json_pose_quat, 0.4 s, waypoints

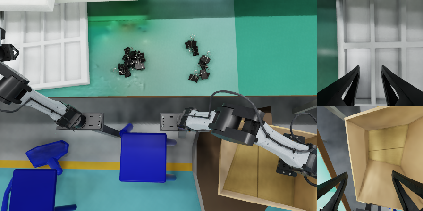R -121 -610 76, 19 -21 -96, -96 18 -23, 98. L 288 528 94, 43 5 -90, 10 -99 -1, 50. Camera -140 -198 1041, 20 8 -98, 2 -100 -7
{"right": {"position": [-0.121, -0.610, 0.076], "rotation": [0.007, -0.626, 0.767, -0.144], "gripper": 0.098}, "left": {"position": [0.288, 0.528, 0.094], "rotation": [0.016, -0.974, -0.049, -0.220], "gripper": 0.050}}

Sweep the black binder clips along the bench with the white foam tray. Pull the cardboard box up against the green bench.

{"right": {"position": [-0.112, -0.607, -0.048], "rotation": [0.063, -0.623, 0.762, -0.164]}, "left": {"position": [0.306, 0.524, 0.041], "rotation": [0.006, -0.976, -0.052, -0.210]}}
